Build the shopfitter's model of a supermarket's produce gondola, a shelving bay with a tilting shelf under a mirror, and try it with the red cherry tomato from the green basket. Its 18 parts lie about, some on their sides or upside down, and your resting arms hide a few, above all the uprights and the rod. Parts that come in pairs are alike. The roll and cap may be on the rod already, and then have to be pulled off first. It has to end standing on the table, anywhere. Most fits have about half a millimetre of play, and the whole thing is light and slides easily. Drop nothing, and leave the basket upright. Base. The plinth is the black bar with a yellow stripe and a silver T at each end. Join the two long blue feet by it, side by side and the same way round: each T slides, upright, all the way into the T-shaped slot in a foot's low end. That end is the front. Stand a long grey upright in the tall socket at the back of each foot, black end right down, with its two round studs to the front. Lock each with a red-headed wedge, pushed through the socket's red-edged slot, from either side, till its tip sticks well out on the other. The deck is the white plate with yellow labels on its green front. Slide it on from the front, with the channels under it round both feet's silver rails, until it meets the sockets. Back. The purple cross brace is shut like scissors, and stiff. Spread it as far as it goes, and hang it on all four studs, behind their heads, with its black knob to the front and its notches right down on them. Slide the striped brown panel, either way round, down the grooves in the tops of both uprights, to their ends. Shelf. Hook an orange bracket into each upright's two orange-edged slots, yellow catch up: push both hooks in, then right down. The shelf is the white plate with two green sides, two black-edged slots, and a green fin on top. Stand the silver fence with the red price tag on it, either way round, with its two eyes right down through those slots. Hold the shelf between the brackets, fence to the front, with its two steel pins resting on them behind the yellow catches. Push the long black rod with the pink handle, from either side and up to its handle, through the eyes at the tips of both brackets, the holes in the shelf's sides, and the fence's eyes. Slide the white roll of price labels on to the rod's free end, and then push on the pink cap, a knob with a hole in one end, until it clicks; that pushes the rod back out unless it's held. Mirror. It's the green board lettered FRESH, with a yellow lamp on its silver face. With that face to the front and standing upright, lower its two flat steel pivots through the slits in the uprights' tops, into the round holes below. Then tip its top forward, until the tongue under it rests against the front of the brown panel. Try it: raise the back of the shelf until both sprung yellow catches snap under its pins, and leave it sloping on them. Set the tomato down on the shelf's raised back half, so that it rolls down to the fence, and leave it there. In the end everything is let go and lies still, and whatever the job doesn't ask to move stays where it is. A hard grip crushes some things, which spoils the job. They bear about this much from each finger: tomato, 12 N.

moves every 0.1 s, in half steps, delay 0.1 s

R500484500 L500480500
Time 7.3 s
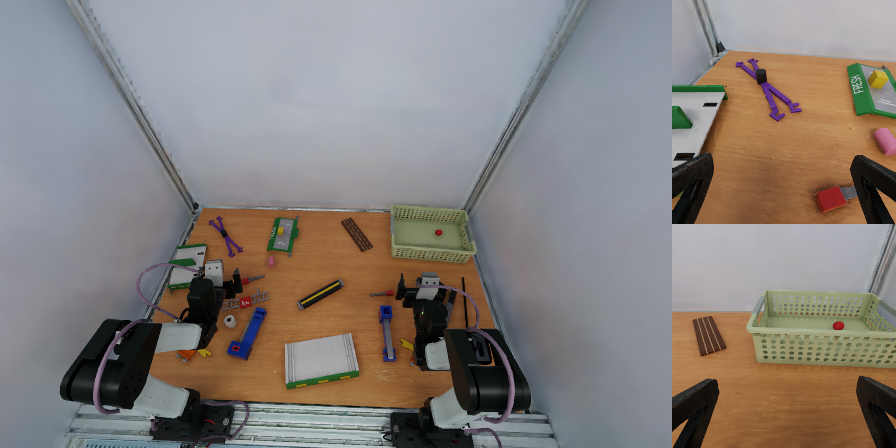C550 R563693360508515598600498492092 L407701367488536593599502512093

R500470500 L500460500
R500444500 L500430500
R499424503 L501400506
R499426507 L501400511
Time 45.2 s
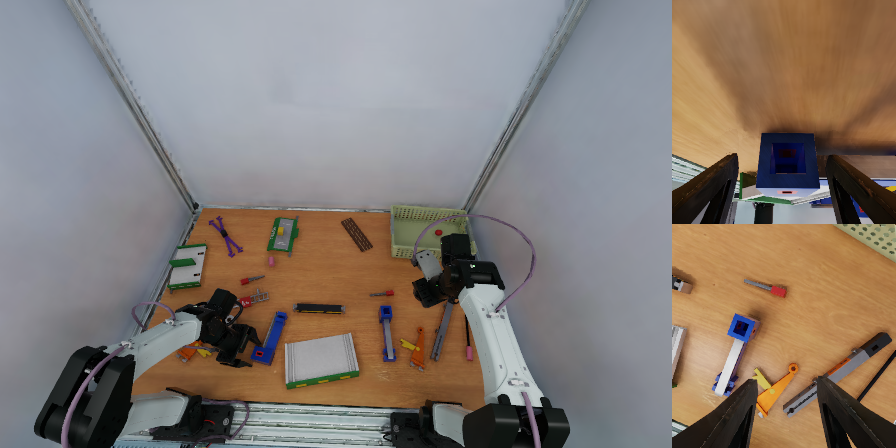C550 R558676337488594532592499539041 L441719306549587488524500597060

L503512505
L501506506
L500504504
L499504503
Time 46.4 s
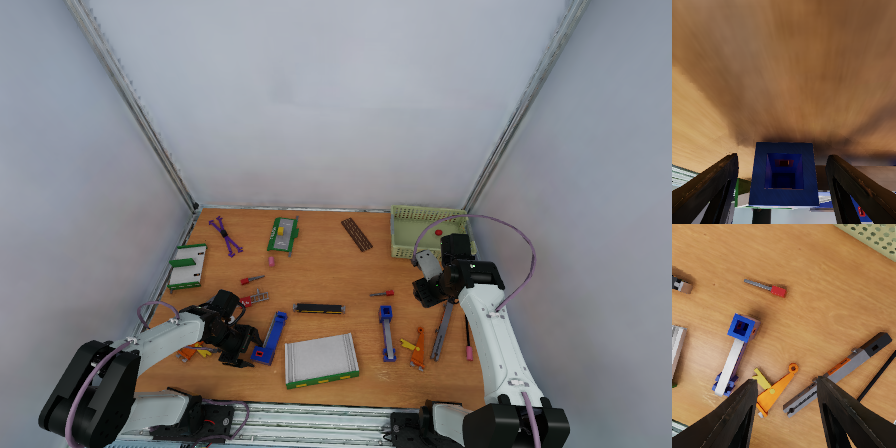C550 R558676337488594532592499539041 L441720307549587488523500597047

L500500500500498500460
L500500500500500500465
L500500500500500500465
L500500500500500500465
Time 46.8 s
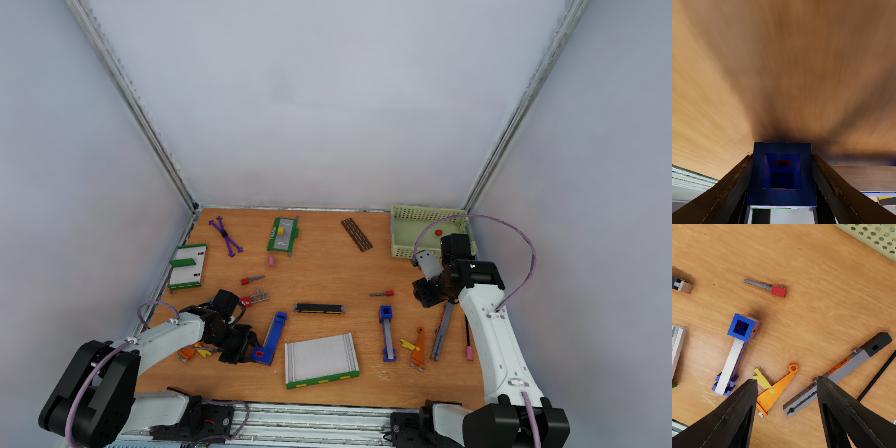C550 R558676336488594531592499539041 L441720307549587489523500597036

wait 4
R484510513503494501500 L500488500
R466520525504486500500 L500474500
R428542548512472501540 L500456500
R394558568521460500540 L501438502
R362568574528452501537 L503430510
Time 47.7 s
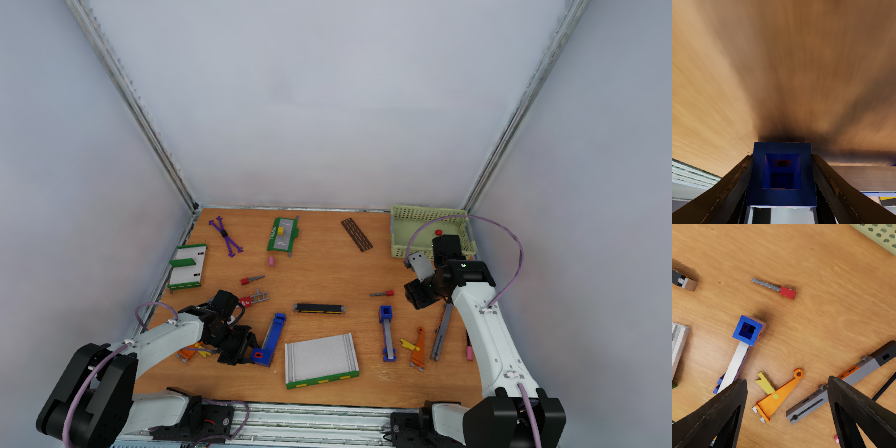C550 R550682339484595529587500548080 L441718305548587487522502598036

R347566575533450503512 L504430512
R336560563538450507508 L505428518502496492490
R333556553541450510500 L507424521501492486490
R330552534541450512500 L506388537504480473490
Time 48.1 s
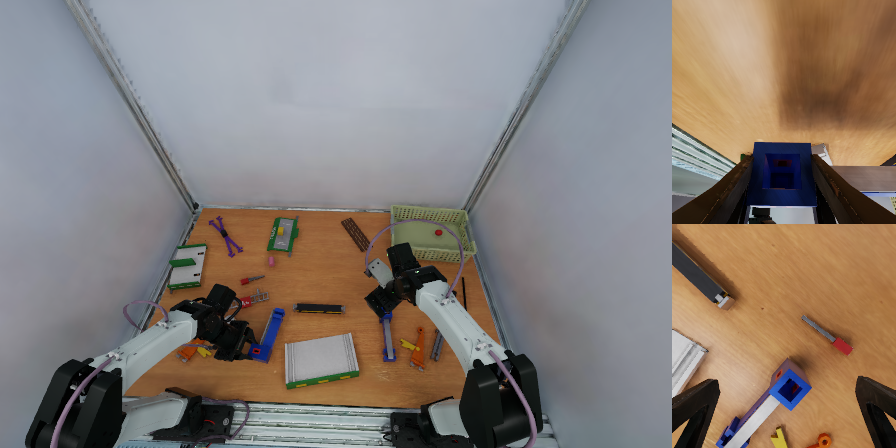C550 R526697342475592530571496571091 L441710307548587489521501598036

R326548523540450515500 L510354552506472460490
R319540522540452519500 L509320554510468451490
R315534522540452524500 L507306546512470446490
R321524521538454529500 L505332536522492452490
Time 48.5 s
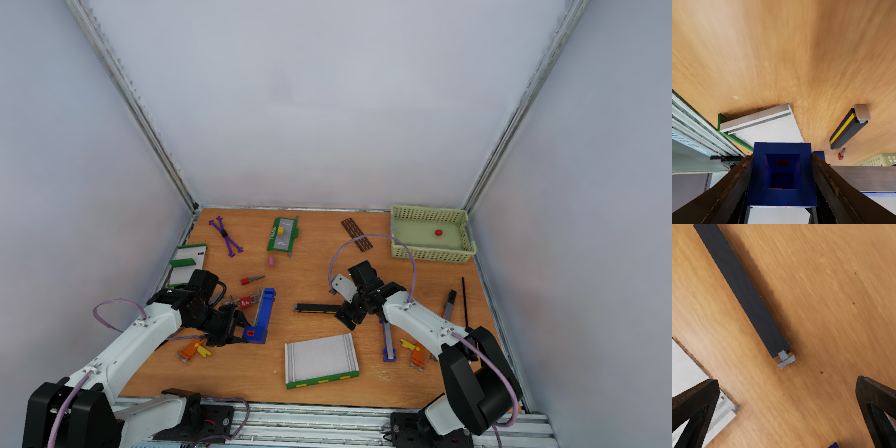C550 R504707340464588531553492585091 L439694315559581500506495600036

R329518515537456530500 L507362530532514458490
R362502510531466529500 L511406533548542472490
R391492508528474526500 L509434543565558481490
R428478514522484520500 L506450554579568487490
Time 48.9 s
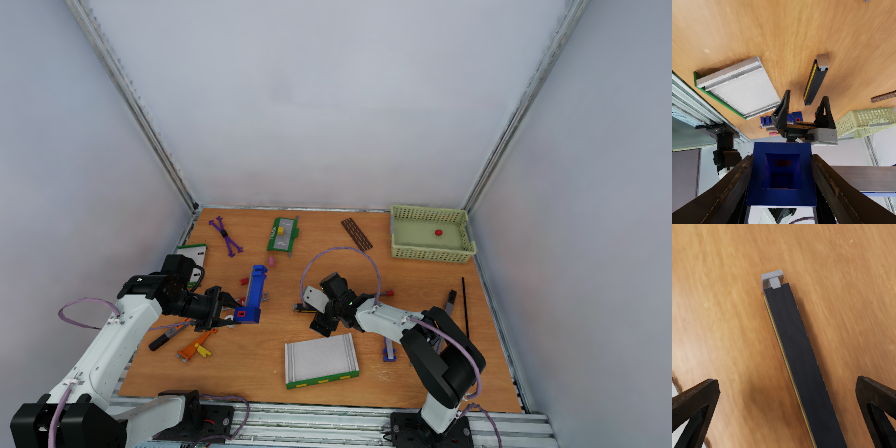C550 R483715339451582530535487593091 L438678321570571508506483598036

R454474516517490516500 L503454560589572489490
R471476513513494511500 L500452564595574490490
R476478511510496510500 L499452566599574490490
R477482508509496509500 L499454566600574492490
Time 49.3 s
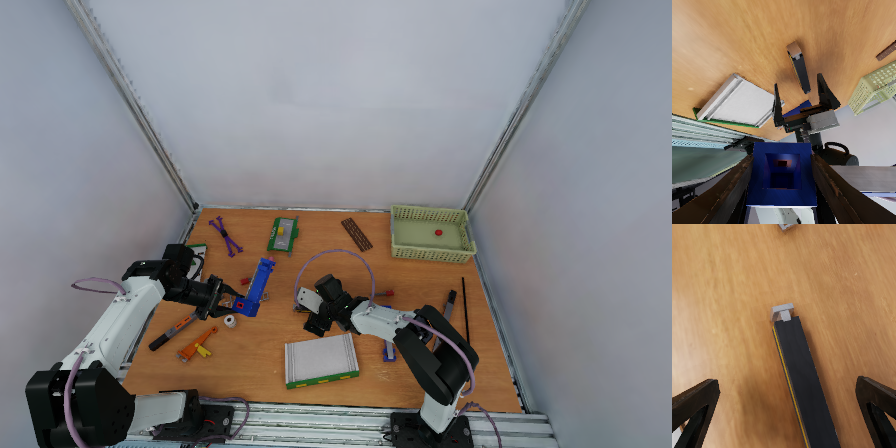C550 R478714340446578532533484593091 L436677330573568508538451578036

R479482507509496509500 L496456565602574491490
R480486506506496508500 L496458568603572493490
R486490503505496504500 L495460566604572492490
R492494502 L493462567605570493490
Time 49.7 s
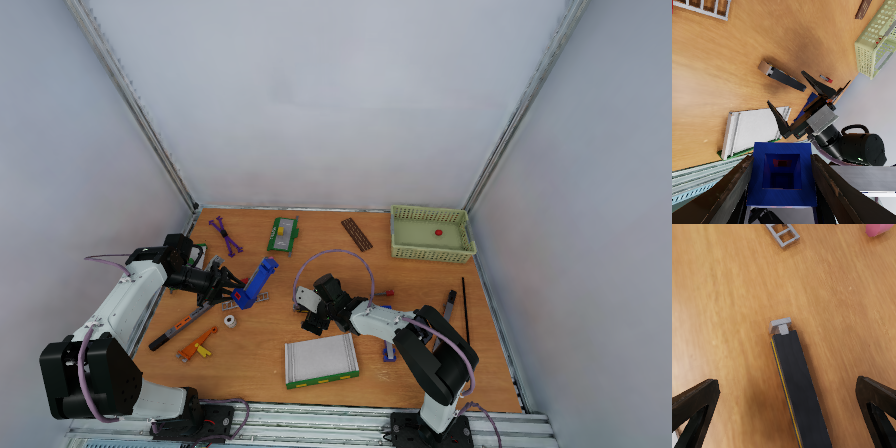C550 R476713341444575534532482593091 L434677338574566508557430544036

L491462568605570493490
L490464571608568494490
L489466572608568494490
L488468570608566494490
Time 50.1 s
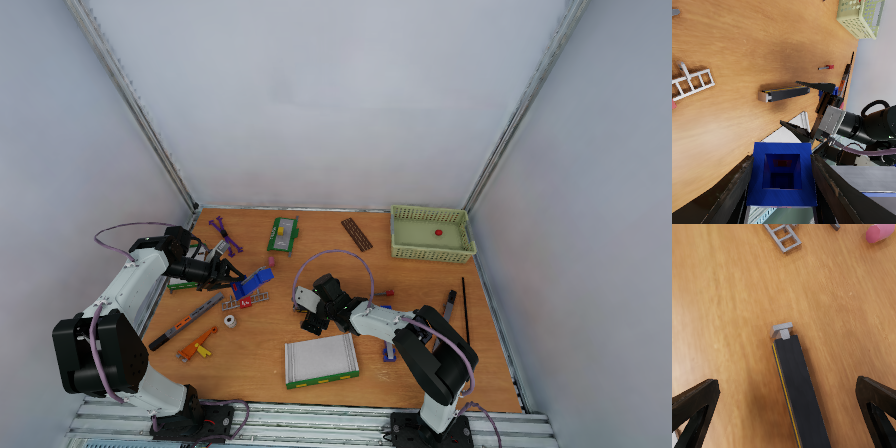C550 R476712341443575534531482593091 L431678346576564510565424494036

L485468569608566494490
R499496503 L482470569609564496490
R499496503 L482470569609562496490
L500478568605562496490
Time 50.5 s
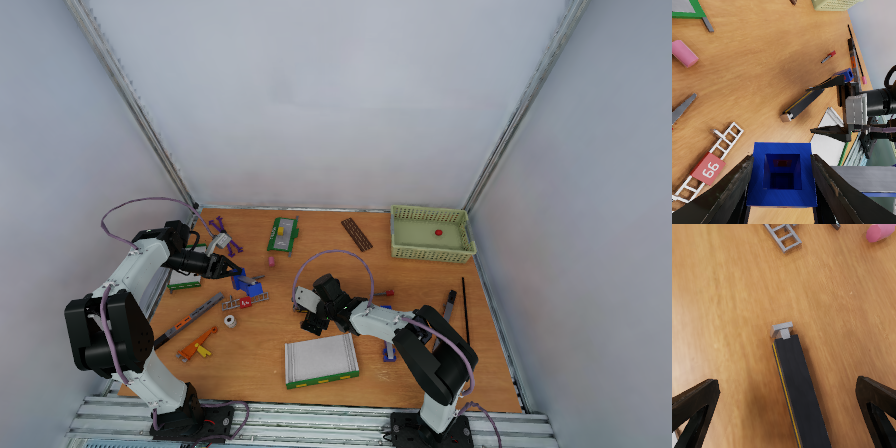C550 R476713341443575534531482593091 L428680355578562512557438446036

R499496503 L515486571601562494490
L566502572587562492490
R499496503 L607516572576560489490
L652524564566560487490
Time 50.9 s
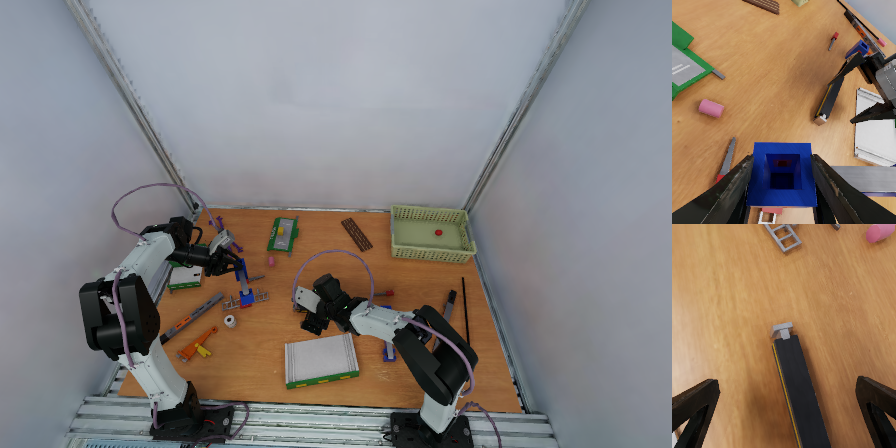C550 R476712341443575534531482593091 L430687365580559511535469412036

L672524558560558484490
L667520549554550482490
L657518543550546480490
L616514535543534479490
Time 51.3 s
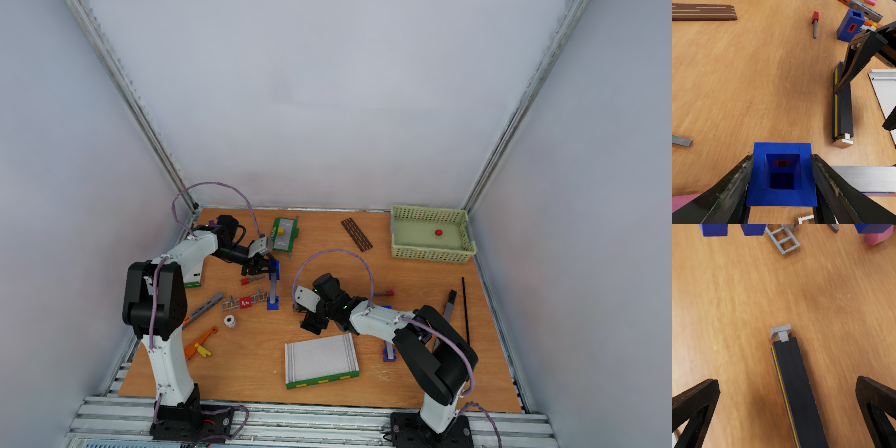C550 R475712341443575534531482593091 L456699369581558498508485401036

L582512531534524479490
L544498527525514480490
L522488524521506480490
L516478517516506483490
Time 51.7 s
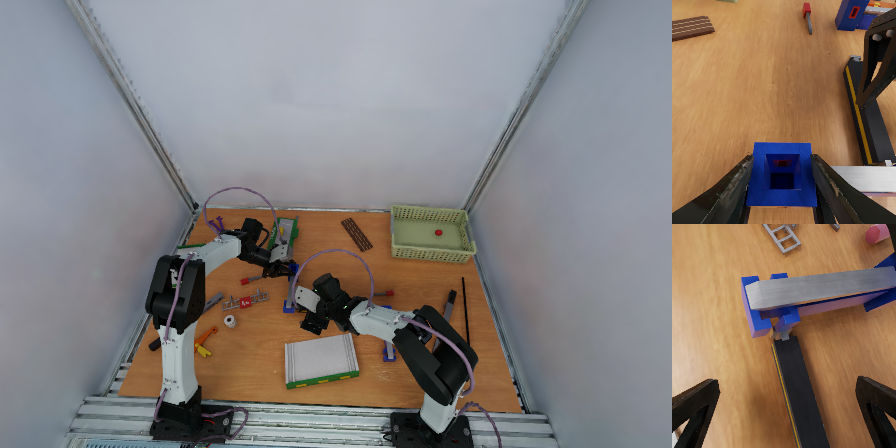C550 R476712341443575534531482593091 L465706371582557496498494400036

L515474510513506482490
L511476508510504485490
L511476508509504486490
L510476506509504486490
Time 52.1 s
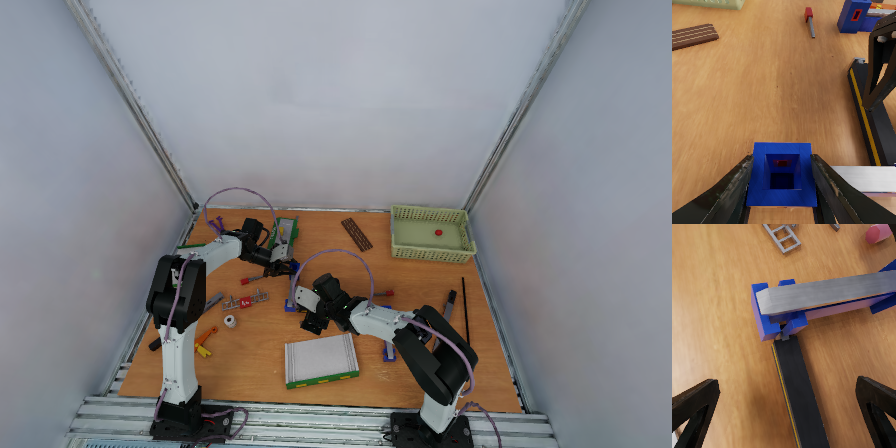C550 R476712341443575534531482593091 L466706372583556496498496400036

L508478507510504488490
L509478504508504489490
L505482502504504491490
L504484498501502493490
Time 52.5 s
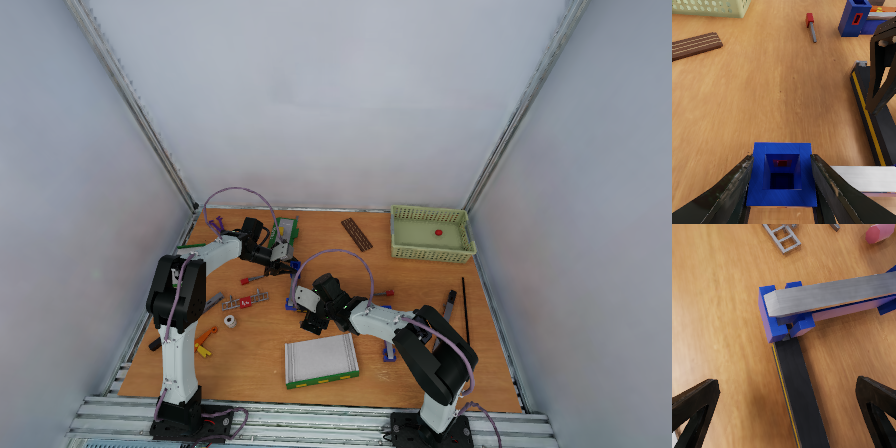C550 R476712341443575534531482593091 L466705373584554497497500400036

L504488498
L502492499
L500494500
L498496501
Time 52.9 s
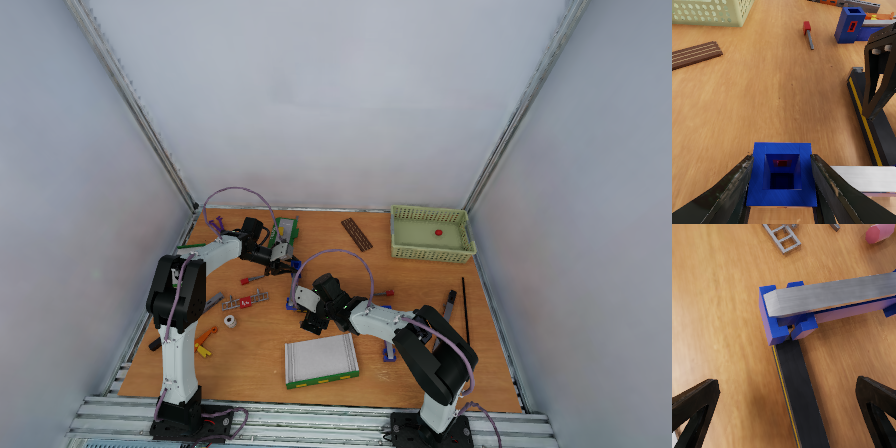C550 R476712341443575534531482593091 L467703372586551497496500400036

L498496501
L498496501
L498496501
L498496501
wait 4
L498496501
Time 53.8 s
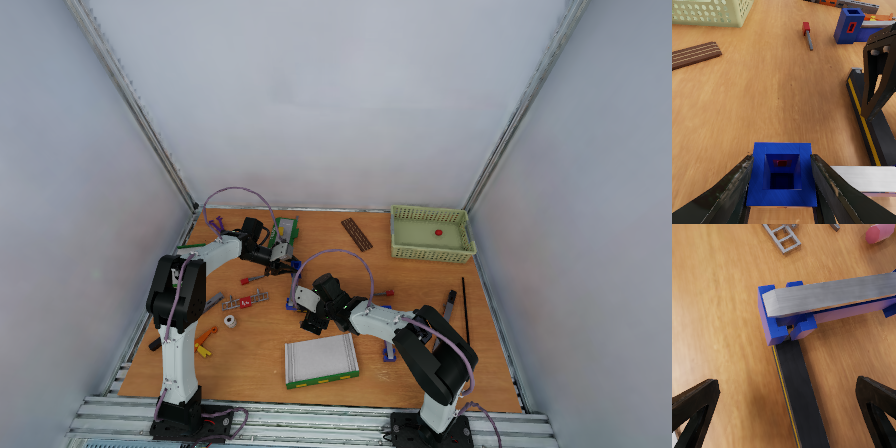C550 R476712341443575534531482593091 L467703372586551496496500400036

L499496503
L499496503
L496496505
L494494506504500500490
L494496506
L496498505
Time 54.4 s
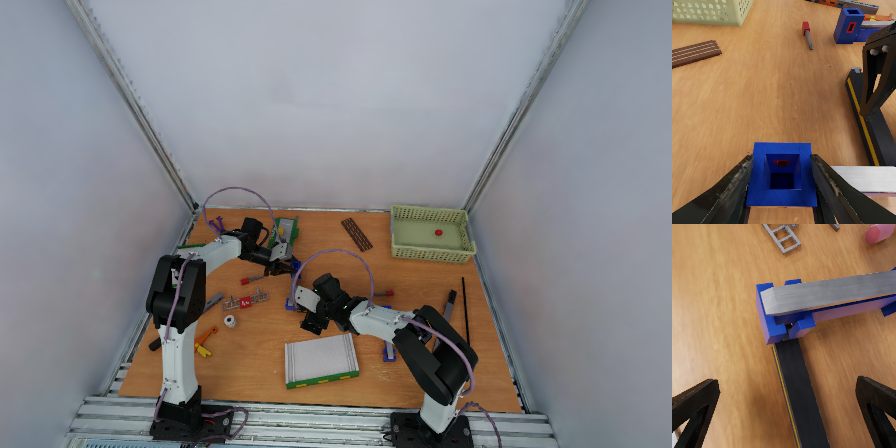C550 R476712341443575534531482593091 L467704372586551496496499400036

hold
hold
hold
hold
hold
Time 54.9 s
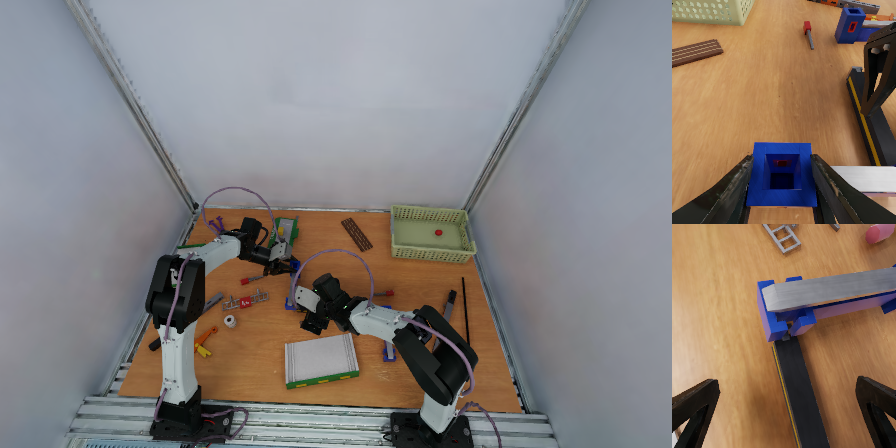C550 R476712341443575534531482593091 L466704372586551497497499400036

hold
hold
hold
L499500503
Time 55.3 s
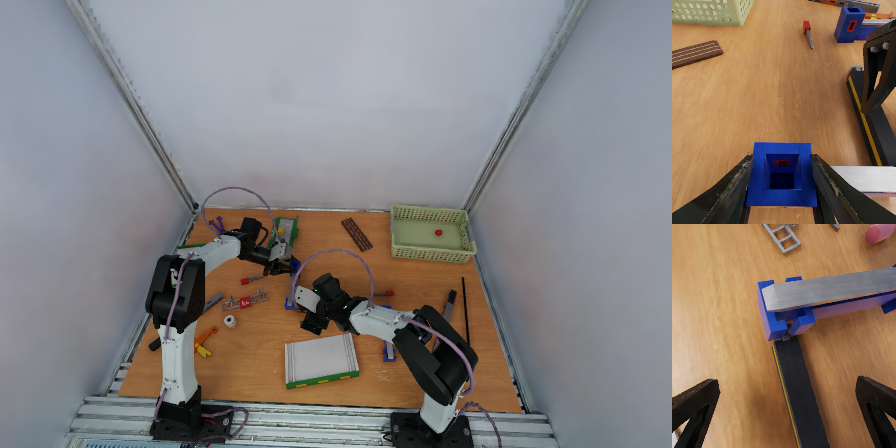C550 R476712341443575534531482593091 L466704372586551497496500400036

L499502503
L499504503
L499508503
L499512503
L500516500
L500520500
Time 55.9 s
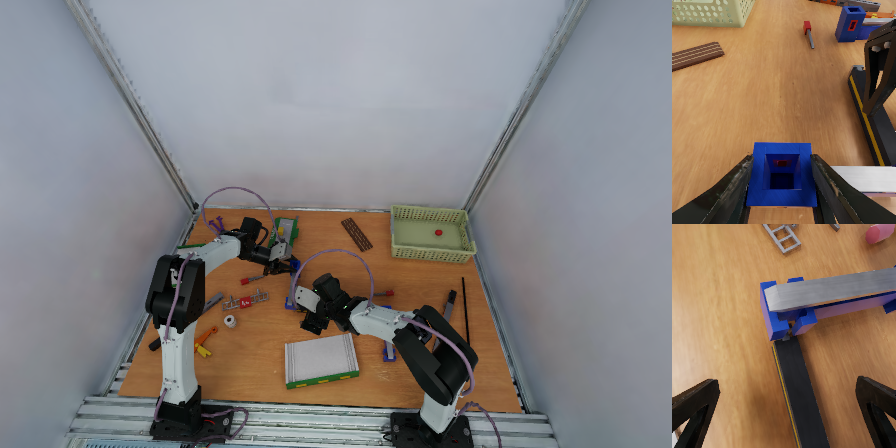C550 R476712341443575534531482593091 L466703373586551497496502400036

L499520498
L498520496
L499522494
L498522492494500501490
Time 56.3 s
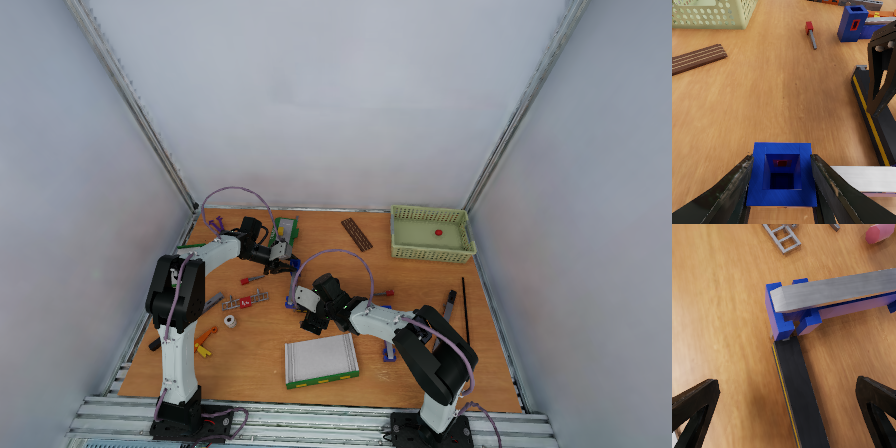C550 R476712341443575534531482593091 L466703373586551498496503400036

L498522492494500501490
L498522492494500501490
L498522492494500501490
L498520492494500501490
L497520495494500501490
L498516496
L499514498
L499512498
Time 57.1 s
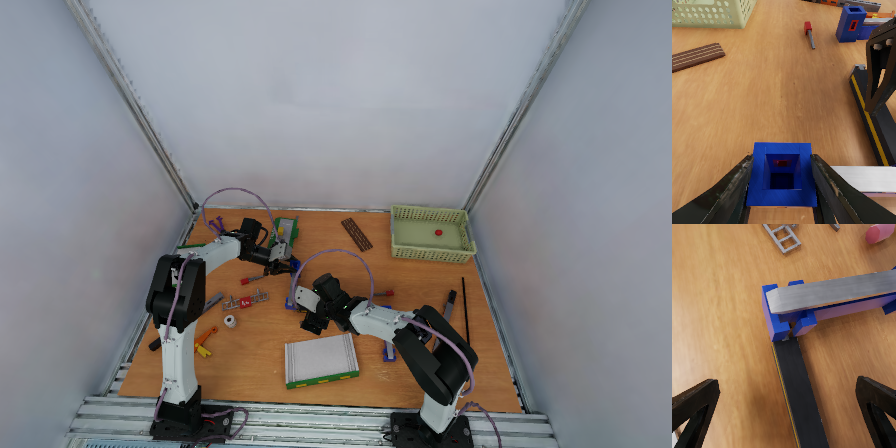C550 R476712341443575534531482593091 L466704373587549497496502400036

L499512498
L499510498
L499510498
L500508500
L500508500
L500508500
L500508500
L498508501
L498508501
L498506501
L498506501
L496506502
L496506502
L496506502
L498504501
L498504501
hold
L498504501
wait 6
L498488501
L500474500
L501474497
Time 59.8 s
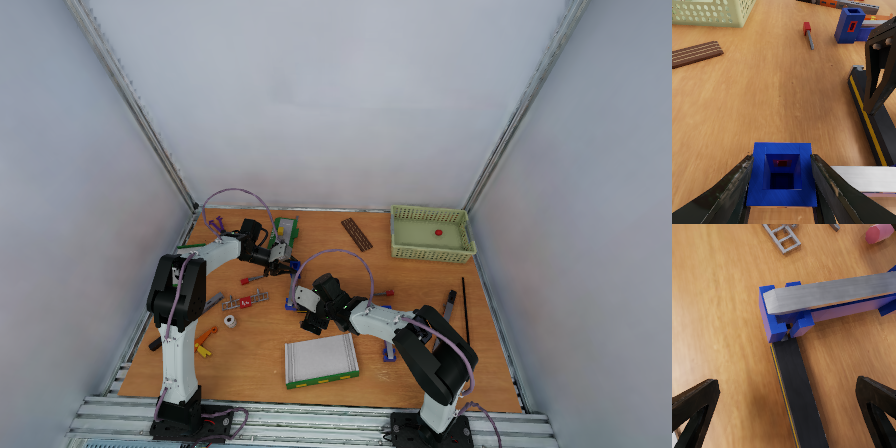C550 R476712341443575534531482593091 L466705372587550496496500400036

L502474495501498502490
L509462495500500491490
L509460495499498489490
L509462495499500489490
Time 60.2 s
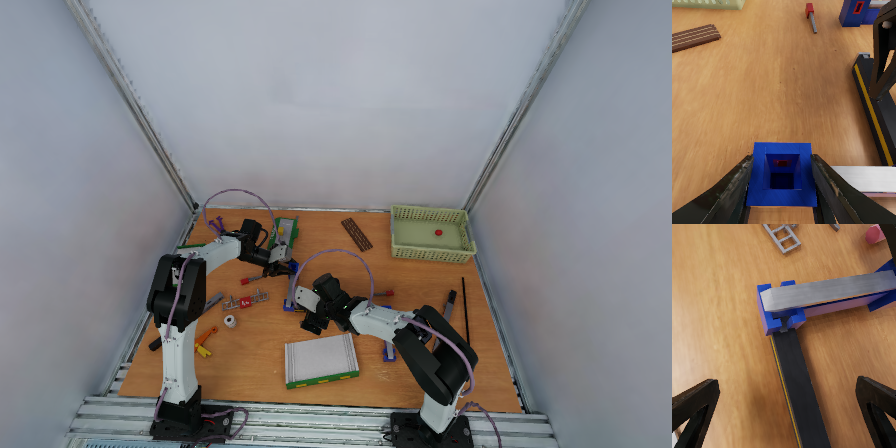C550 R476712341443575534531482593091 L464707372583555497497500400036

L509464495499500489490
L509464495499500489490
L509466495499500489490
L510466497499500489490
L509466495499500489490
L510464497499500489490
L510464497499500489490
L510466497499500489490
L509466495499500489490
L509468495499500489490
L509468495499500489490
L508468498499500489490
L509470500499500489490
L509476500499500489490
L508484498498500492490
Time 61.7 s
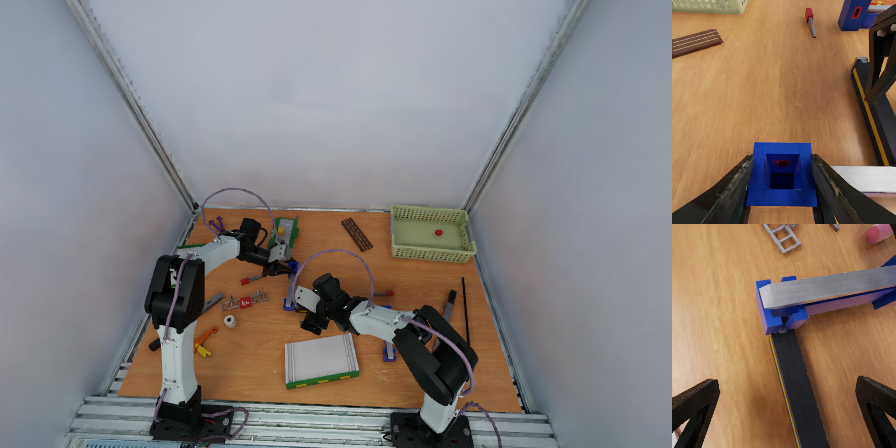C550 R476712341443575534531482593091 L465705372584554498497501400036

L506490499499500494490
L503496501
hold
hold
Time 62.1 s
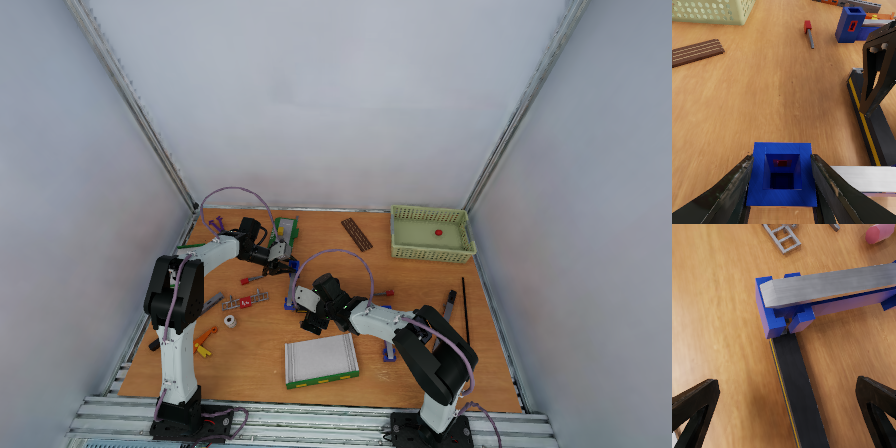C550 R476712341443575534531482593091 L465703372586551497497500400036

hold
L500504500
hold
hold
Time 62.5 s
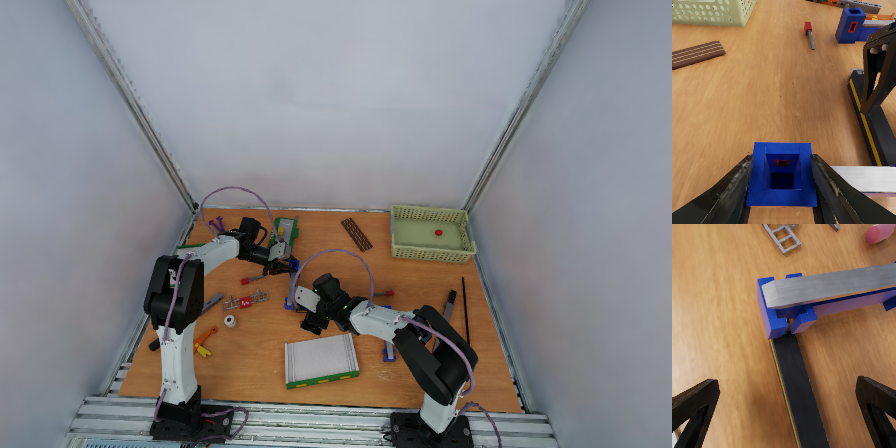C550 R476712341443575534531482593091 L466703372586551498497500400036

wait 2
L494504501
L489506501
L489508501
L491508500
L495512498
L495516498
L495520498
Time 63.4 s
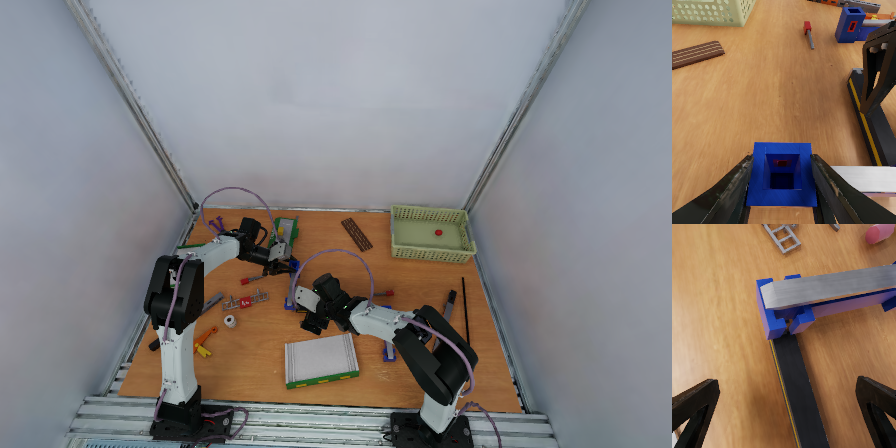C550 R476712341443575534531482593091 L466703372586551497497500400036

L496522500
L495520503
L495518503
L495516503
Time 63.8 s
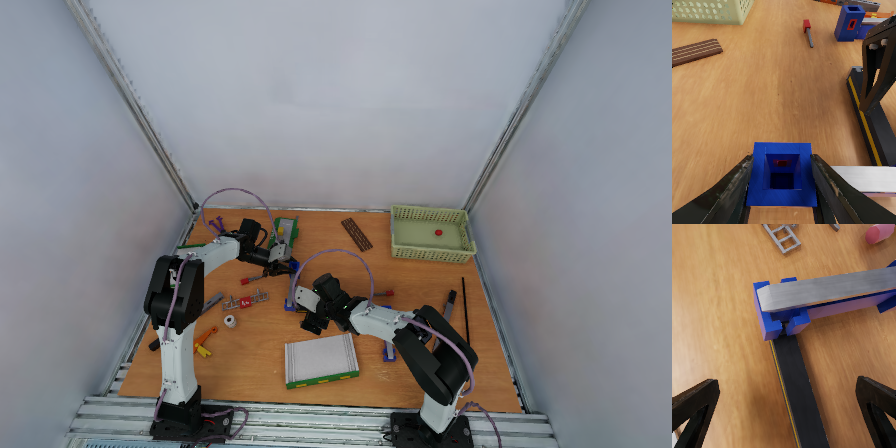C550 R476712341443575534531482593091 L466704372586551497497500400036

L495518503
L495516503
L495518503
L496516502
L496516502
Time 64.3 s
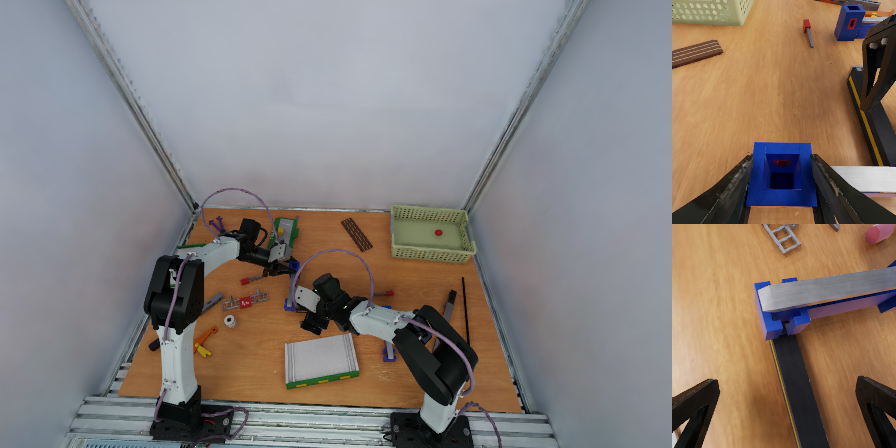C550 R476712341443575534531482593091 L466704372586551497496501400036

L496516502
L496514502
L495512503
L495512503
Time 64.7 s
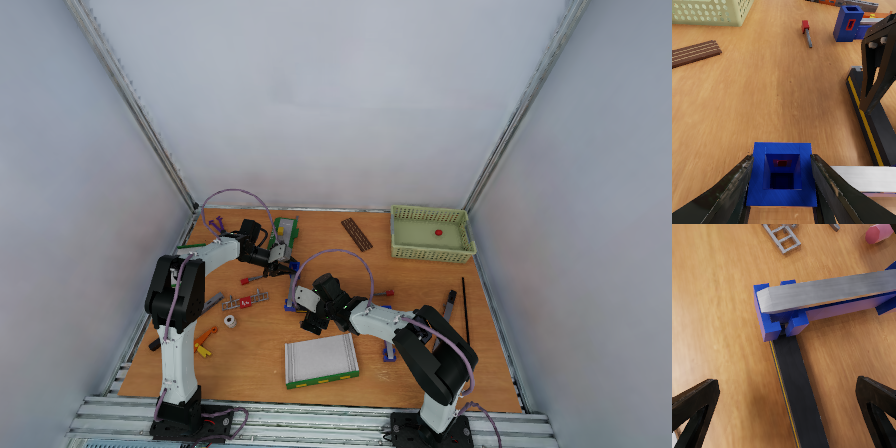C550 R476712341443575534531482593091 L466705372587550497496500400036

L495510503
L496510502
L496508502
L496508502
L496508502
L496508502
L496508502
L496508502
L496508502
L496506502
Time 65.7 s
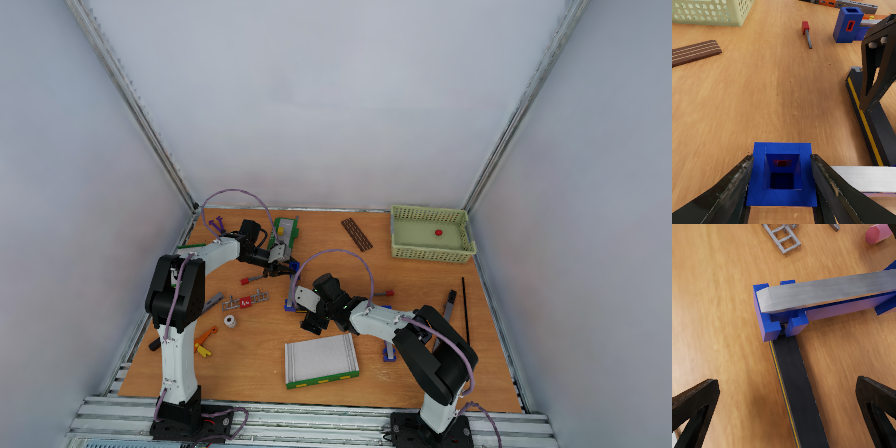C550 R476712341443575534531482593091 L466705372587550497496500400036

L496506502
L496506502
L496506502
L498506501
L498504501
L498504501
L498504501
L498504501
L498504501
L498504501
L498504501
L498504501
L498504501
L498488501
L500474500500500500490
L497474499
L496474502502500499490
L498476501
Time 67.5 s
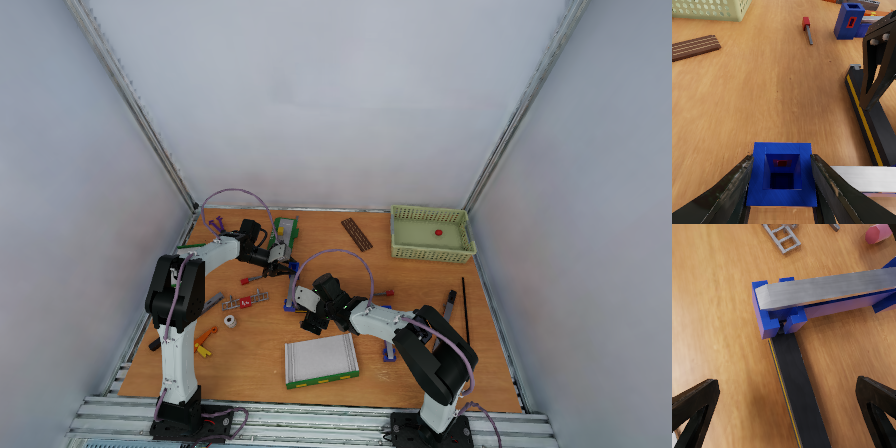C550 R475712341443575534531482593091 L465705372586552496497499400036

L498476501
L499478503
L499478503
L499480503
L501482502
L499482503
L499482503
L499482503
L499482503
L501482502
L499482503
L501482502
L501482502
L501484502
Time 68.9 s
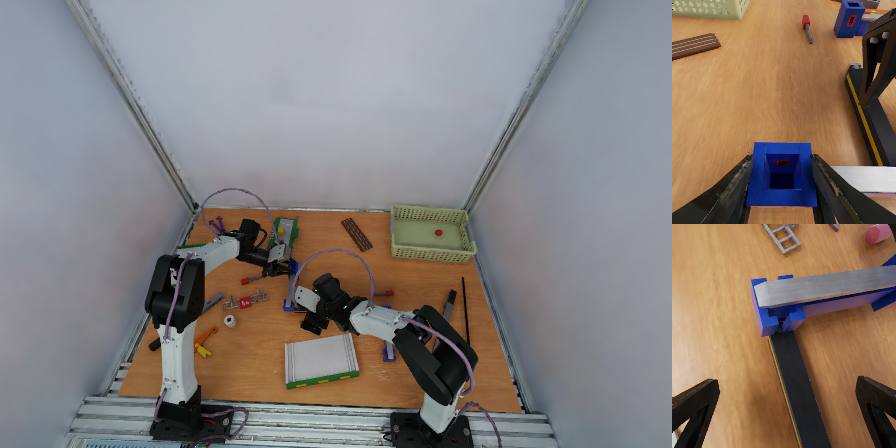C550 R475712341443575534531482593091 L465705372585552496497498400036

L501484502
L503484501
L503484501
L503486501
L503486501
L503486501
L503488501
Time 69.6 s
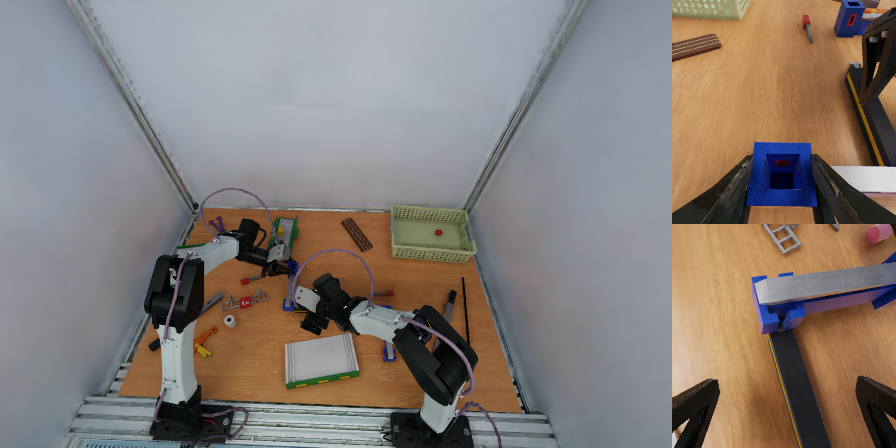C550 R475712341443575534531482593091 L464705372585552497496500400036

L504488500
L509486495495498496490
L509484495494498494490
L509486495494500494490
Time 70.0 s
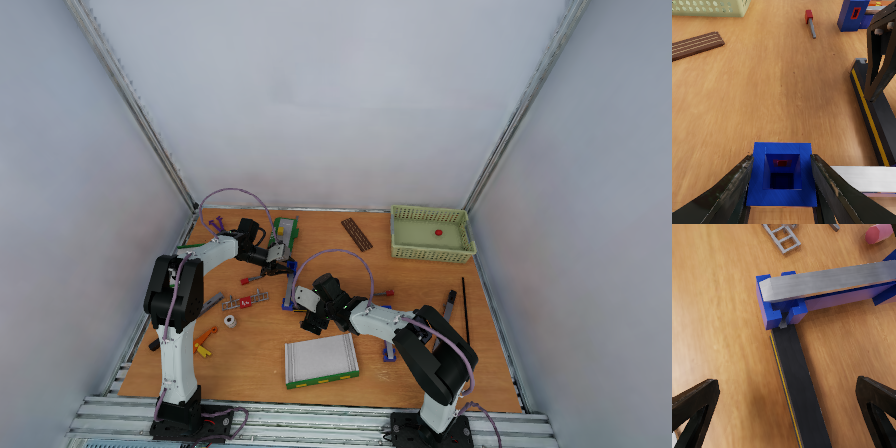C550 R475712341443575534531482593091 L463705373585553499497503400036

L510490493494500494490
L509494491493500495490
L507496492494500497490
L507496492495502496490
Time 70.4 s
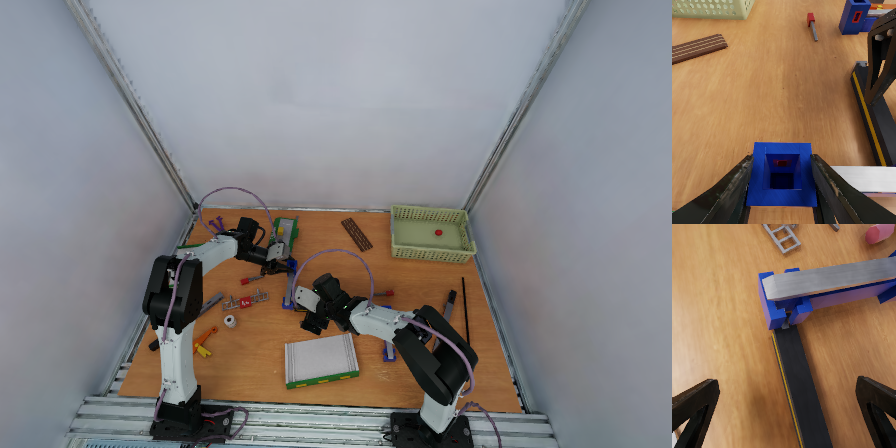C550 R475712341443575534531482593091 L463704373585553499498501400036

L507496492
L505498493
L502500495
hold
